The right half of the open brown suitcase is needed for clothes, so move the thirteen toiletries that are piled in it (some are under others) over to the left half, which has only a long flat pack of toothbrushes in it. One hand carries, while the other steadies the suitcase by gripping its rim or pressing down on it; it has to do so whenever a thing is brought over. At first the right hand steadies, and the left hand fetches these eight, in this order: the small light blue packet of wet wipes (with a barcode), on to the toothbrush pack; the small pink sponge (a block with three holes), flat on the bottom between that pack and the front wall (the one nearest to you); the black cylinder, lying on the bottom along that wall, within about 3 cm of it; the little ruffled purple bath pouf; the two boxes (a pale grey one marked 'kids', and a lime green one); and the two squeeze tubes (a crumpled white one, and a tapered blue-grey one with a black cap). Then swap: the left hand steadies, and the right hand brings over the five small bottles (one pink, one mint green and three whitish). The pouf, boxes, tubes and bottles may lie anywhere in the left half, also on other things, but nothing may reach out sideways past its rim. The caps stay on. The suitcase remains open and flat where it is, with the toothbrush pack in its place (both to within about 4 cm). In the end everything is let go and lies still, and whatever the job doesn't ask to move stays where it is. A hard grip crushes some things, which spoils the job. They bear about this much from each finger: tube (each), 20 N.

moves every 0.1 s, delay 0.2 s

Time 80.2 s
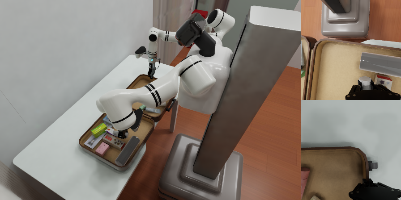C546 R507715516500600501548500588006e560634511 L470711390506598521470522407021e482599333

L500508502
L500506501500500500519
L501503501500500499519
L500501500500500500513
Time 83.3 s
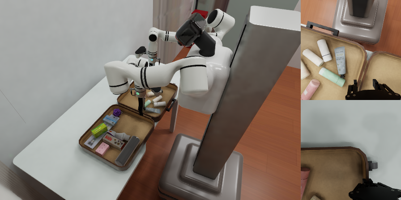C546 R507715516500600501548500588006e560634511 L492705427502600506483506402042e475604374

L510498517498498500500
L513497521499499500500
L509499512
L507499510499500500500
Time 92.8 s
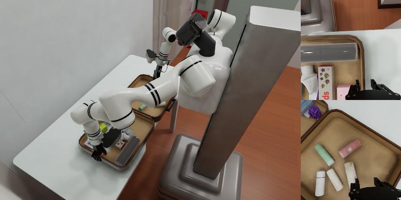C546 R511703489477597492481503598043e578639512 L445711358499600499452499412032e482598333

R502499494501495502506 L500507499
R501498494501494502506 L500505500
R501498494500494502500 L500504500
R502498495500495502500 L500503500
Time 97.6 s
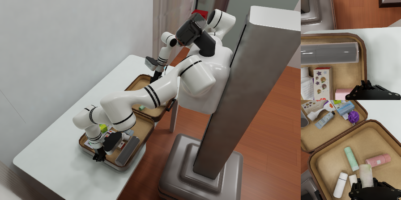C546 R507702468475595483451503587033e571641508 L445716358500600500452499412006e482603335

R491498464499492500490
R492499464498492499490
R492499464498492499490
R493499463498492499490e475492490
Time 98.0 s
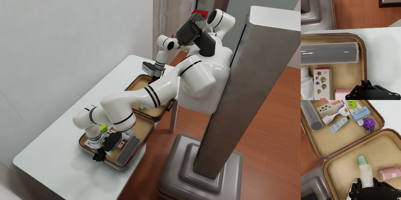C546 R504702454478595479443505582033e562641503 L445716358500600500452499412006e482603335

R493498462498491500490e473489491
R491498465499491500490
R492499465499492500490
R493499462498491500490
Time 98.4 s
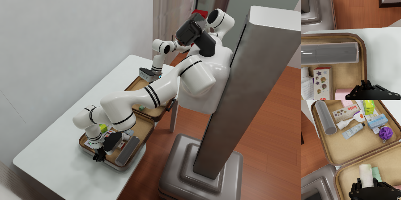C546 R502702442482595475435507576033e553639499 L445716358500600500452499412006e482603335

R494499462498491499490e474485486
R493499463498493499490e473482487
R491498465499493500490
R493501465499493500490
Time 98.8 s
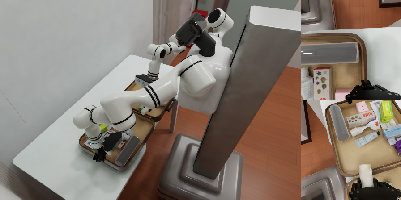C546 R499702427487595471426510567033e544635491 L445716358500600500452499412006e482603335

R495502462498492500490
R495506464498491499490e480482479
R495509465498490499490e479478478
R493516474499490500490
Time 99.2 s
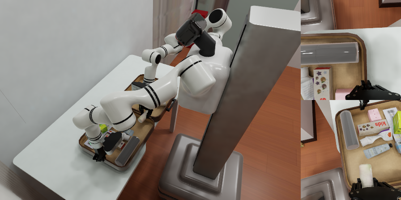C546 R496704414490595469420511559033e536631482 L445716358500600500452499412006e482603335

R496524478499490499490
R502527485499495498490
R503524490e498498489
R503515495e496495496
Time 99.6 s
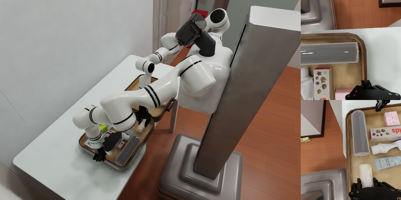C546 R493711405496594467413513548033e532627474 L445716358500600500452499412006e482603335

R499507497
R498506498
R501506499500500500514
R502501497499499500509
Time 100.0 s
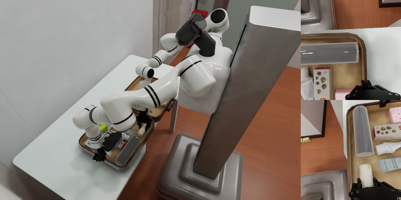C546 R494717403496594466413514548033e531626471 L445716358500600500452499412006e482603335

R501500498500499500506
hold
hold
R502501499
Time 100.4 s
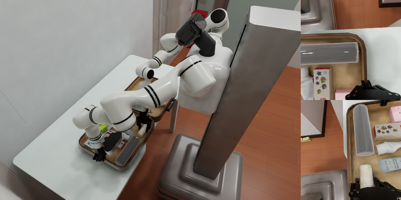C546 R494718403496594466413514547042e531625471 L445716358500600500452499412006e482603335

R500486500
R497470502
R494477504
R495493504e495490505
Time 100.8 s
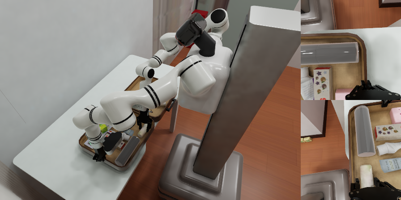C546 R495714402497594466413514547042e530624472 L445716358500600500452499412006e482603335

R499500502e497494503
R497498501
R498499502
R499499501
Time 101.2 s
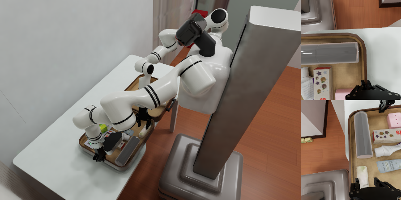C546 R494711403497594466413514547042e528621474 L445716358500600500452499412006e482603335

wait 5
R501493512502502501500
R502485523503505501500
R499486532504505502500
R498490534504504502500
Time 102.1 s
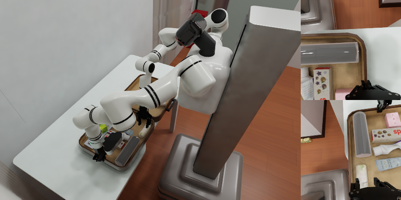C546 R494709404496594467413513548042e528620475 L445716358500600500452499412006e482603335

R500494535503503501500e501487528
R500496535502503501500e502487528
R499496534502504501500
R500497533502504501500
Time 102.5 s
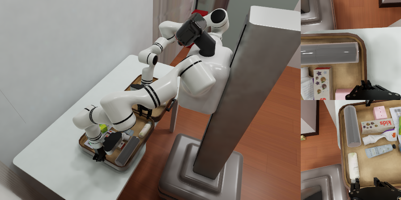C546 R495705418492596472416509554042e528616487 L445716358500600500452499412006e482603335

R501499535503504501500
R501499536503504501500
R501499535503504501500
R501499535503505501500
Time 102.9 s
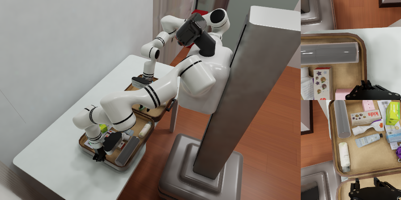C546 R496703431490596476419506558042e531613497 L445716358500600500452499412006e482603335

R501500532503504501500
R501500528503503501500
R501500522502503500500
R500500513
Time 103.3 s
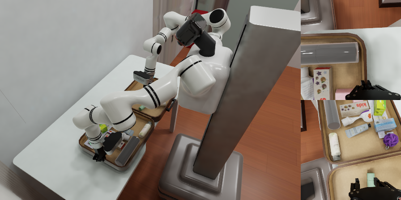C546 R496703444487597480422503562042e535611505 L445716358500600500452499412006e482603335

R501500510
R501500510501501500500
R501500510
R501500509
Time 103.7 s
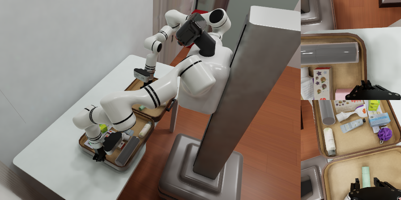C546 R496703450487598482423502564042e537610508 L445716358500600500452499412006e482603335

R501500509501501501500
R501500508
R500500508
R500500507501501500500
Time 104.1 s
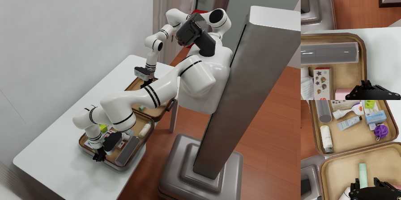C546 R497702453486598484424500565042e538609510 L445716358500600500452499412006e482603335

R500500503
hold
hold
hold
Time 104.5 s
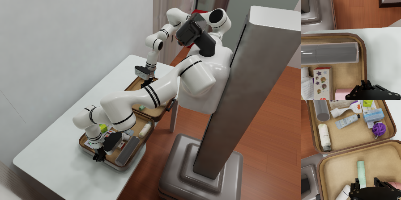C546 R497702455486598484425500566042e539609511 L445716358500600500452499412006e482603335

R499512499
R498523498
R500528494
R499527492
R498525492
